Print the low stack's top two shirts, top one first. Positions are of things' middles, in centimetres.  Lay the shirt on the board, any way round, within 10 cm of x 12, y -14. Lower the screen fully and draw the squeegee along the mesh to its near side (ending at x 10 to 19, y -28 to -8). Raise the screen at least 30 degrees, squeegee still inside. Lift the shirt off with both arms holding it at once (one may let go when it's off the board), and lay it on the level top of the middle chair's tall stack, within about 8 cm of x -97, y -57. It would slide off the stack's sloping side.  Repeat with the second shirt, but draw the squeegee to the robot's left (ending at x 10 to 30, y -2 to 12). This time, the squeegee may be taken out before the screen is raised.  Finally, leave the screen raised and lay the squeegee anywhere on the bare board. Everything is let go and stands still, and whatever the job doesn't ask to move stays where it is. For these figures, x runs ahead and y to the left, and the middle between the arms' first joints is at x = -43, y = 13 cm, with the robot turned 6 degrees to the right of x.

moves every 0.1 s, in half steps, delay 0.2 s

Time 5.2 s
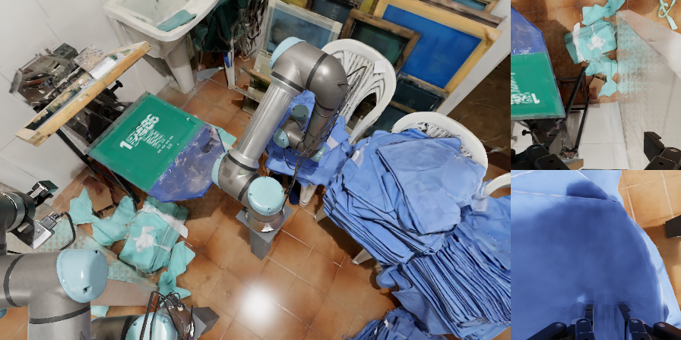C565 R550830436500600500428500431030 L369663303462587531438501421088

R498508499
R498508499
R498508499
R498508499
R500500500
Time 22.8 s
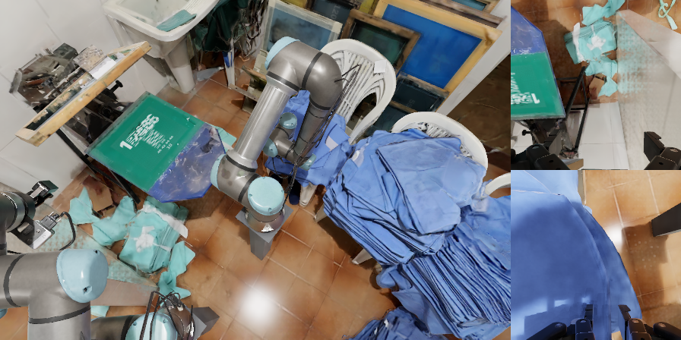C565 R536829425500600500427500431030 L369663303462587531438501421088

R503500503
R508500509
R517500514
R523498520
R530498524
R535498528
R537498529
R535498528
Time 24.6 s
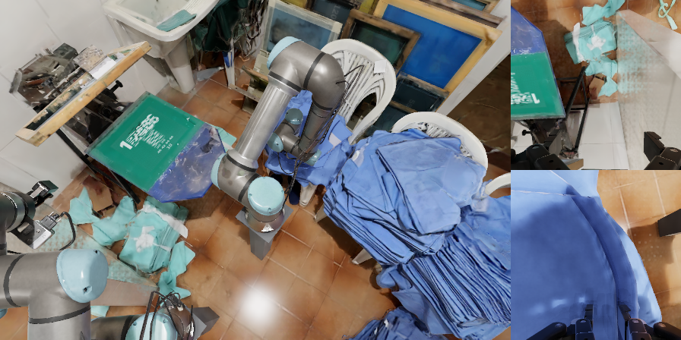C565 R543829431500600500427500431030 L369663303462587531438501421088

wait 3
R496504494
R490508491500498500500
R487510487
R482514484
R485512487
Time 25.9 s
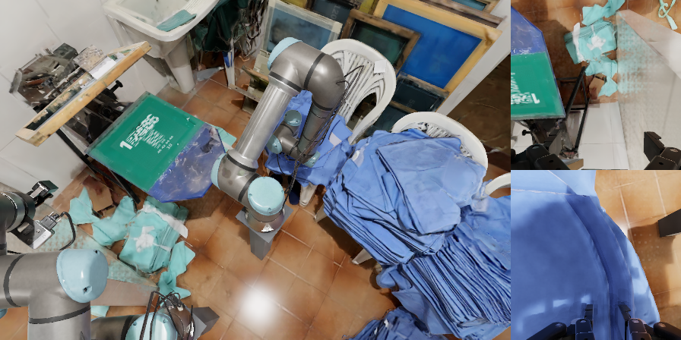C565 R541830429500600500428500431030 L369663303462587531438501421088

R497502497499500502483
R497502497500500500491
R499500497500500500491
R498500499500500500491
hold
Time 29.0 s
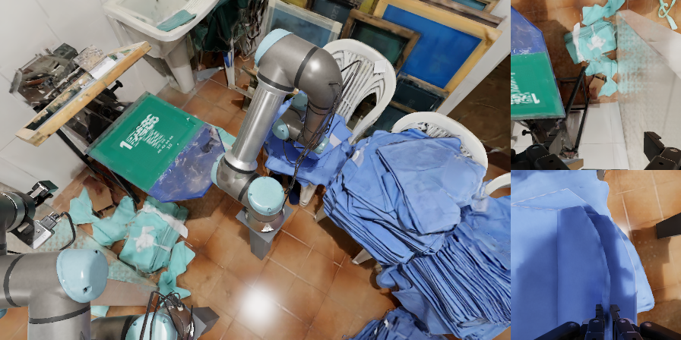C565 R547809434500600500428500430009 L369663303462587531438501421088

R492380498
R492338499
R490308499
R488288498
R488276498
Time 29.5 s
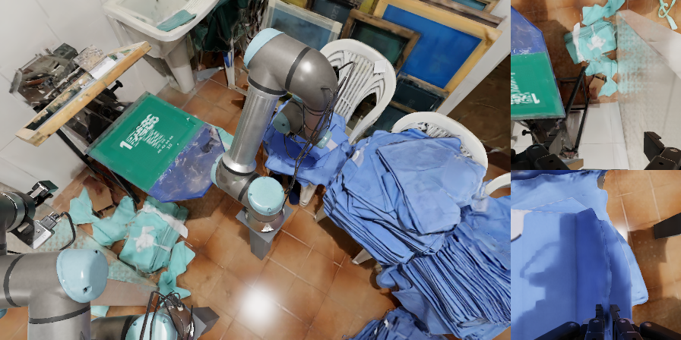C565 R546793434500600500428500430009 L369663303462587531438501421088

R487270500
R485268499498500499491
R474272508490498491491
R463276517484496484491
R443282534473492472491
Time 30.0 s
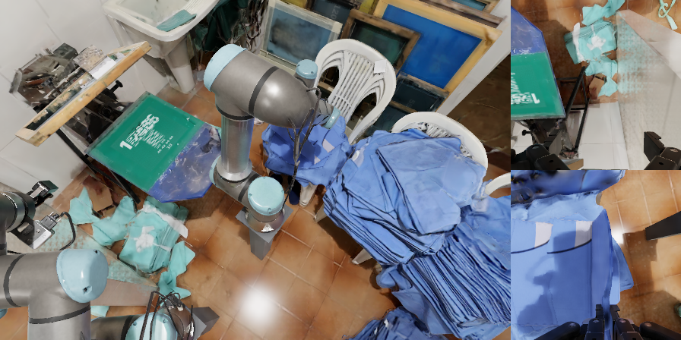C565 R545763435500600500428500430009 L369663303462587531438501421088

R427288550466488464491
R403302565464486461491
R385314576466484462491
R363334586474482470491
R348352593480482477491
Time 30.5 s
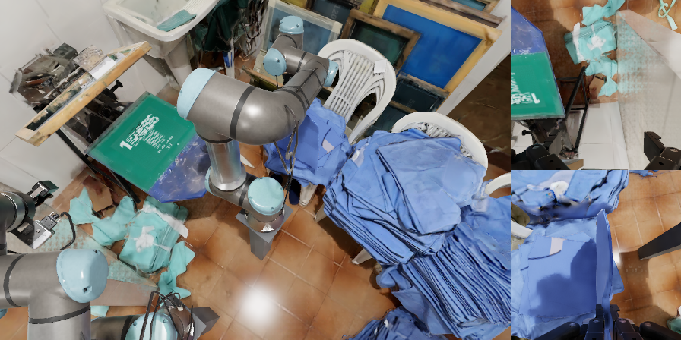C565 R537731441513598487431500428009 L369663303462587531438501421088

R328370602488480486491
R312382605492480491491
R303400606496482494491
R296412604499482497491
R295428599498484499491
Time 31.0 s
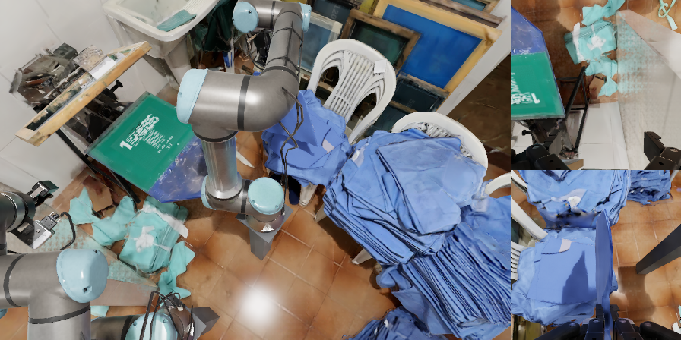C565 R511707457526594479439500421009 L369663303462587531438501421088

R294438595500486500491
R294450589500488500491
R292458582500488500491
R299466563501490503491
R305474544501490504491
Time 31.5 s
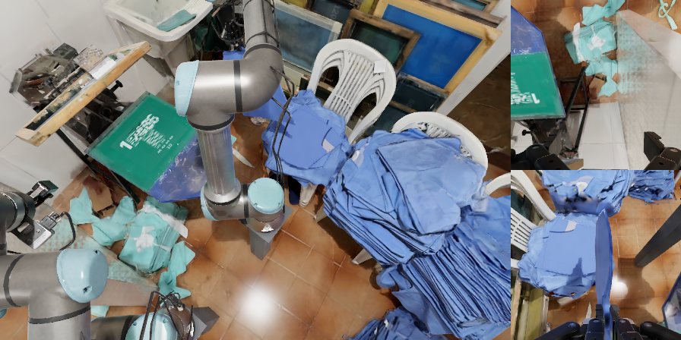C565 R484697471528594481445500417009 L369663303462587531438501421088

R316482509504492508491
R327488482505494510491
R340496442508496515491
R353500410509496518491
R366506383512498521491
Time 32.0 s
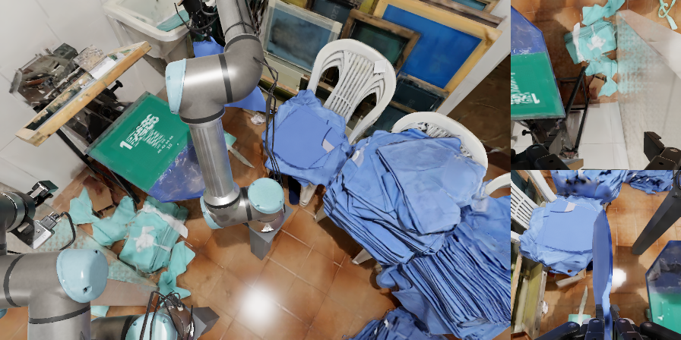C565 R453693475526595485449500414009 L369663303462587531438501421088

R375506362512498523491
R381508348512498523491
R382510339512500523491
R384512332512500521491
R386512328511500518491
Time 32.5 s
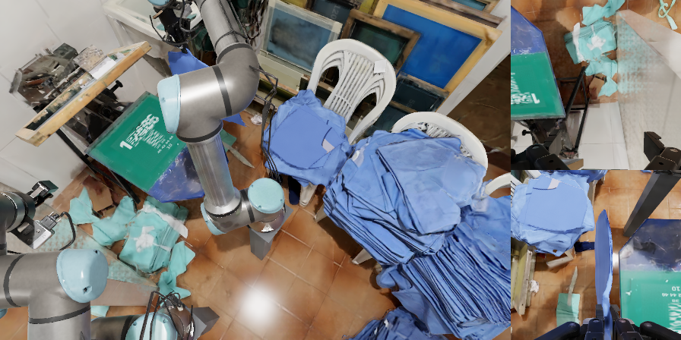C565 R434693457515598491450500413009 L369663303462587531438501421088

R388516327510500516491
R392520328508500515491
R393532326506500513491
R393542326506500513491
R395558327505500510491
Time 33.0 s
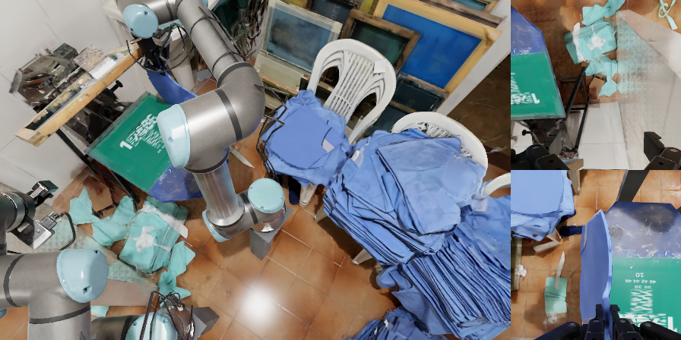C565 R417696432507600496450500414009 L369663303462587531438501421088

R395572327505500510491
R397588332504500508491
R400600335504500508491
R406614343
R410626349
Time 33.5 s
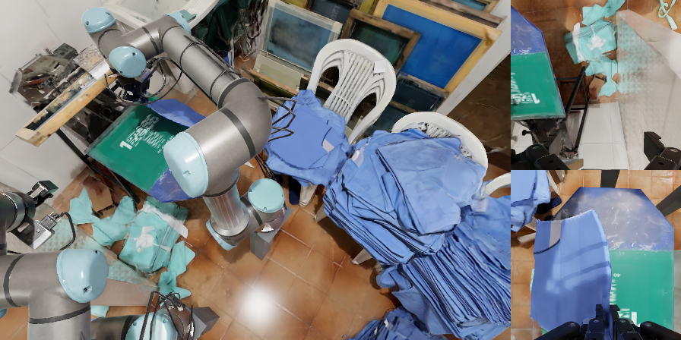C565 R401705406501600499450500414009 L369663303462587531438501421088

R416636359
R421646367
R428654378
R435658388
R444662400
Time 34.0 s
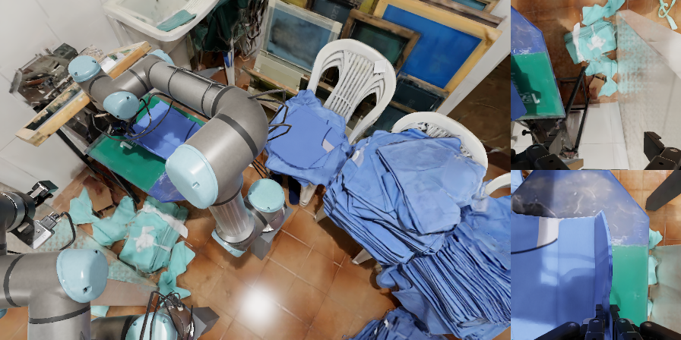C565 R389722387500600500450500414009 L369663303462587531438501421088

R449666410
R458656423
R465644434
R474624450
R483608463
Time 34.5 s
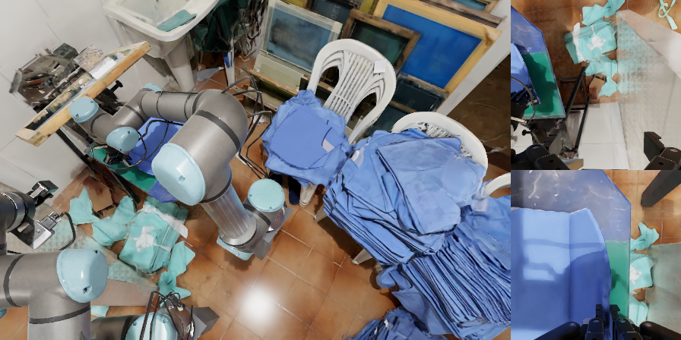C565 R380745373499600500450500414009 L369663303462587531438501421088

R489592475
R495582484
R497560489
R501540492
R502524494
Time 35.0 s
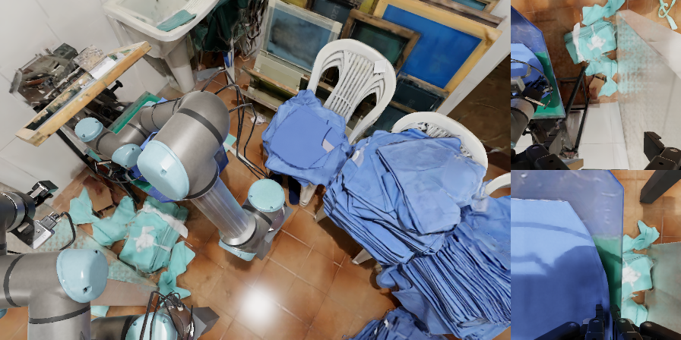C565 R377762368499600500450500414009 L369663303462587531438501421088

R502514494
R502510494
R502508494
R501506496
R501504496
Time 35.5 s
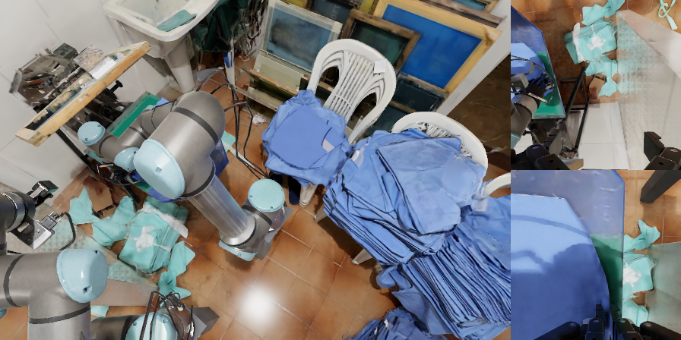C565 R377764368500600500450500414009 L369663303462587531438501421088

hold
hold
hold
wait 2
R499498502500500500527
R499498502500500500527
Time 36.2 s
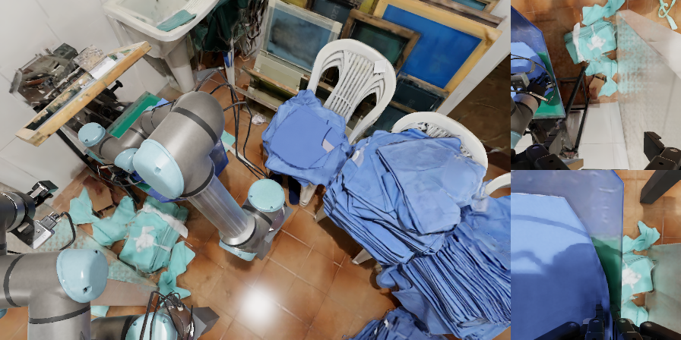C565 R377765367500600500450500414009 L369663303462587531438501421088

R499498502500500500527
R499498502500500500527
R499498502500500500517
hold
hold
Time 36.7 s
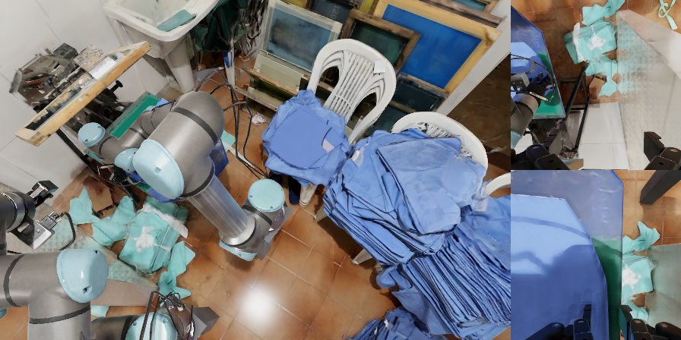C565 R377765367500600499450500414036 L369663303462587531438501421088

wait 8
R501480498
R503460499
R518432504500506500500
R530408510500514500500
R575402533500538500500
R614400556500560500500
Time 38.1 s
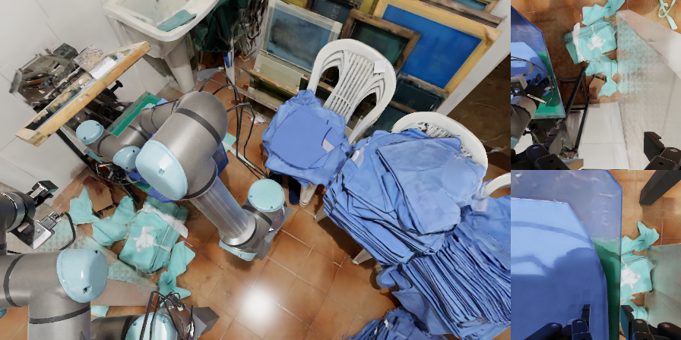C565 R378761367500600500449500414036 L369663303462587531438501421088

R654404576500580500506
R680408588500594500506
R692408594500602500509 L492500518500500500493
R700410597500606500509 L484500535498498499493
R693414599501606498506 L468502574499496497479
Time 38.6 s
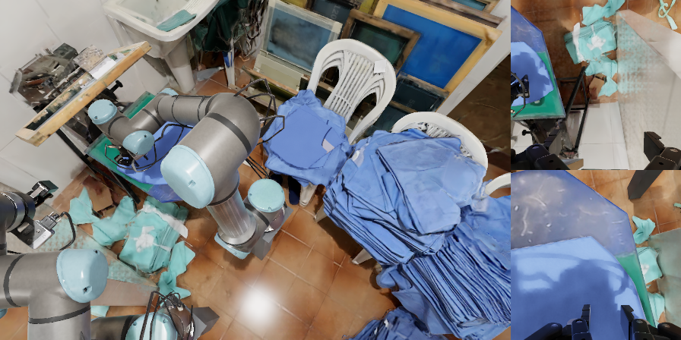C565 R395746376500600500425500434039 L369663303462587531438501421088

R685418598499604497505 L455500607497494497479
R662428597499598496500 L438502644497492495467
R642436595500592494500 L425504671496490494467
R618444595499588491500 L417504690496490494461
R601448598499586491500 L411506700496490494463
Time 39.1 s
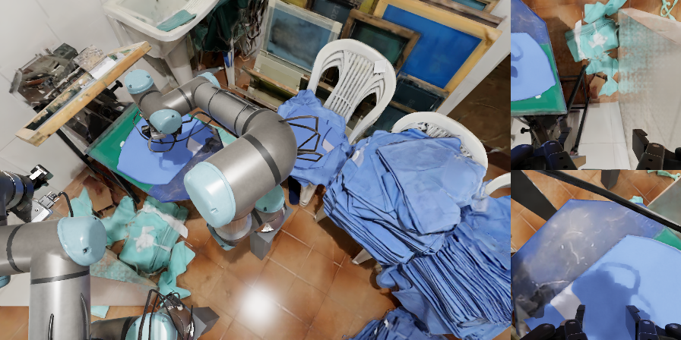C565 R425732393500600500401500487047 L363663317462588529440500420067

R585452601497582489500 L411508700496490494460
R573456599497580489500 L412510699496490494463
R558464586497568489500 L413516690496490494468
R547472574497558491500 L415520685497492495471
R532482550498538493500 L423534660497494497486
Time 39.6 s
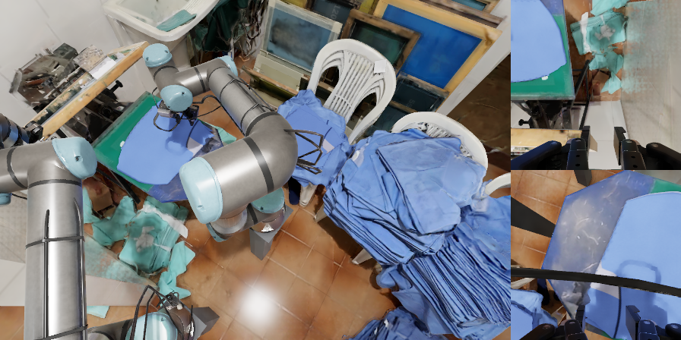C565 R438724408505600498405505530047 L351664346463590524445500417014

R519490531499524496500 L430546637499496497490
R511496518499512497500 L453552598
R506500508499506497500 L473556565
R503500505 L495558530
L512558508
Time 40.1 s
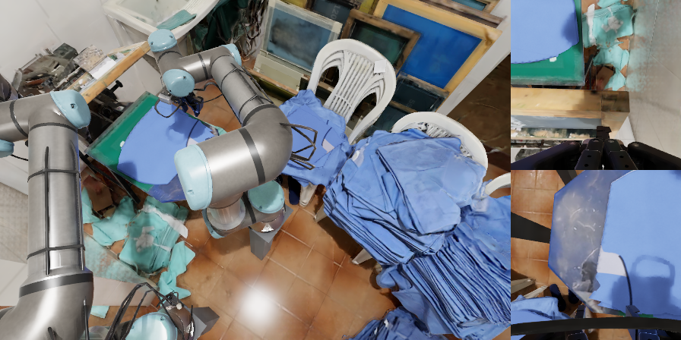C565 R442722414507600496411508545047 L341670367464591522447500415000

L524566491
L535570482
L547588471
L559610462
L565630456
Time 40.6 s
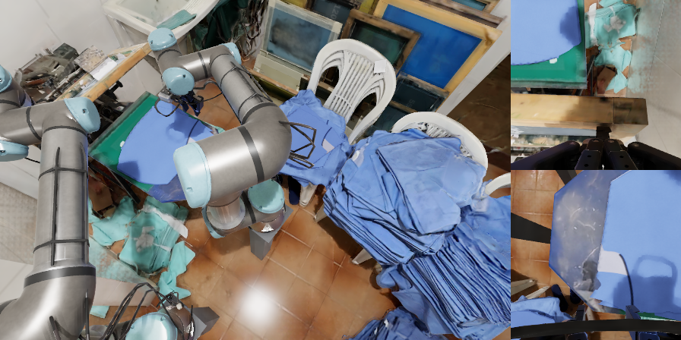C565 R442722414508600496411509545047 L343678368464591522447500415000

L570646453
L568658453
L567664455
R482498509500502500500 L562670457
R465496518501504498500 L557674460
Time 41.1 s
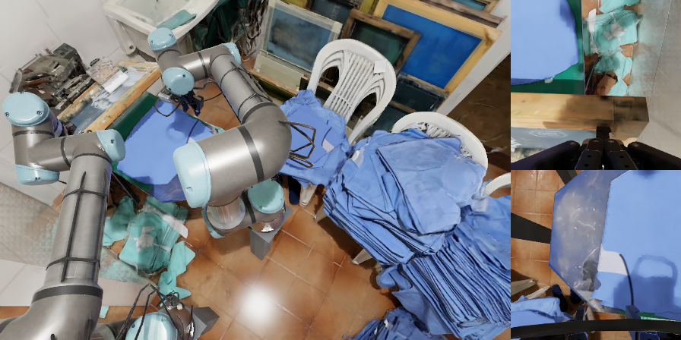C565 R442722414508600495411509545047 L353700361464591522447500415000

R425492537499508497500 L552676464
R392490553497512495500 L547676467
R354488572494516492500 L539678471
R327486585493518489500 L533678475
R310492594493518489500 L526666479
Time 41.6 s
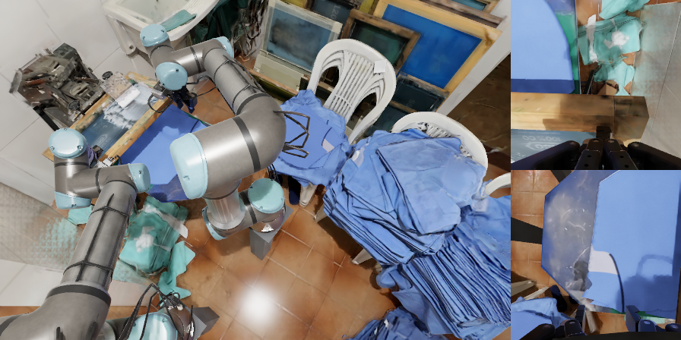C565 R433721419509599495413511548047 L361726356464591523447500415000

R298498596493516489500 L521654482
R293510599495514490500 L515628486
R291520598496510492500 L512606489
R291532598496508492500 L507574492
R292542596496504494500 L504546495
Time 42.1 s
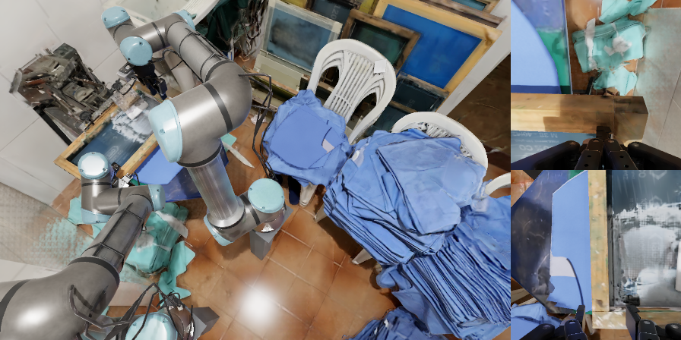C565 R404720434514599490418517555047 L364749354464591523447500415000

R305546590497502495500 L503526497
R317546583 L501514498
R352540567497502497500 L501508498
R382532552 L501506498
R422524533
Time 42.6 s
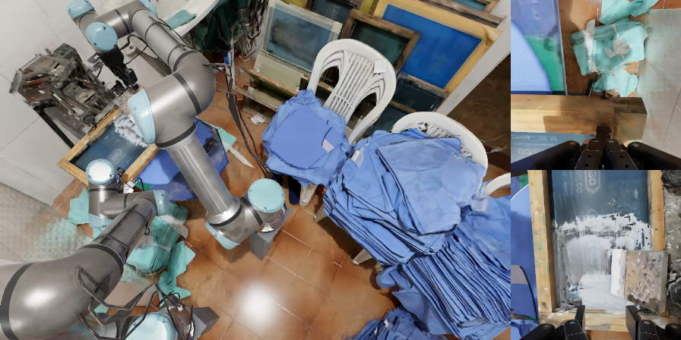C565 R374725448516598489419520556047 L365754353464591523447500415000

R452516518
R474510508
R487506502
R494504500
hold
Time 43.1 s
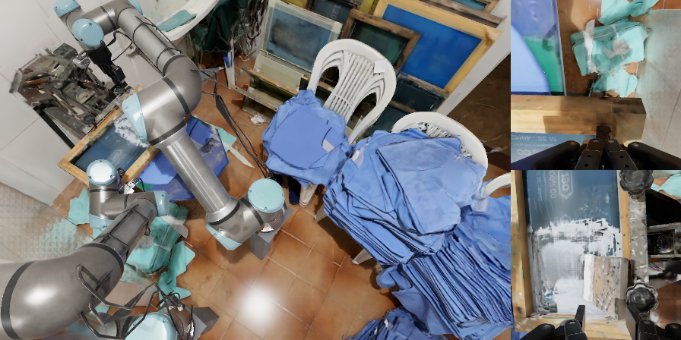C565 R365728452517598488420521556047 L365755353464591522447500415000

hold
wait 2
L500502500
hold
L499504502
L499506502
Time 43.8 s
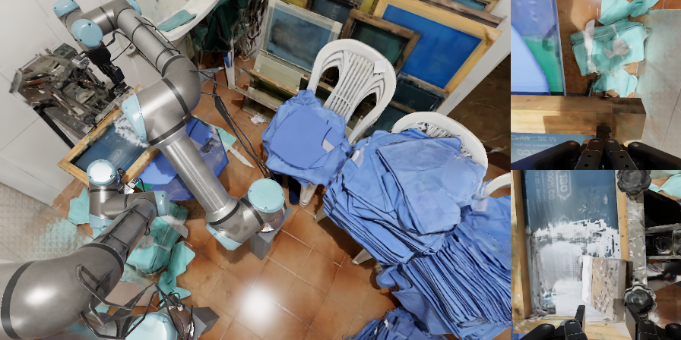C565 R364728452517598487420521556047 L365755353464591522447500415000

R501494503 L499508502
R499496502 L500508500
R499496502 L500508500
L500508500
L500508500
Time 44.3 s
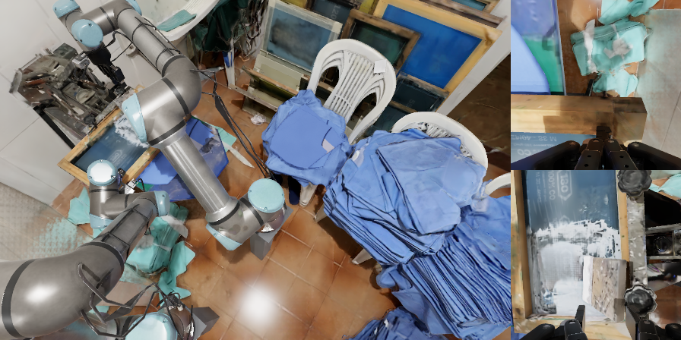C565 R365728452517598487420521556047 L365756353464591523447500415000

L500508500
L500508500
L501510498
L501510498
R502504501 L500500500
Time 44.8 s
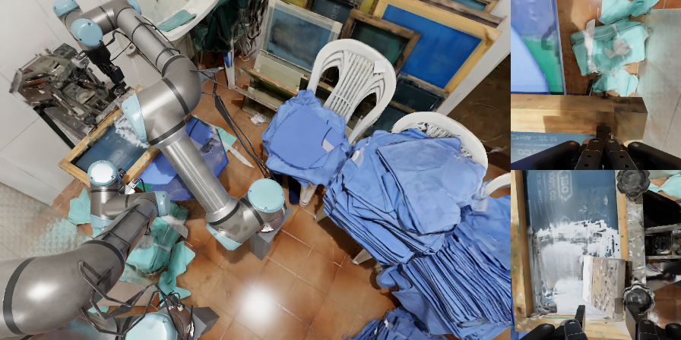C565 R364728452517598488420521556047 L365757353464591523447500415000

R500504500
R500504500
R501504498 L500496500
R501504498 L500494500
L499494502
